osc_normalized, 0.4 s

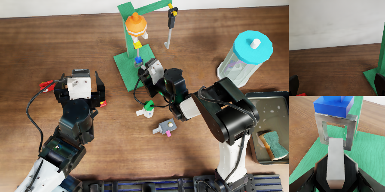R 415 -3 63, 71 60 -38, 64 -76 0, 44. L 309 183 273, 97 13 -19, 10 -98 -16, 87. Camera -1 5 890, 36 0 -93, -4 -100 -1

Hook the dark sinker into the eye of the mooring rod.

[0.009, 0.007, -0.010, -0.005, 0.002, 0.000, 1.00, 0.000, 0.000, 0.000, 0.000, 0.000, 0.000, -0.86]
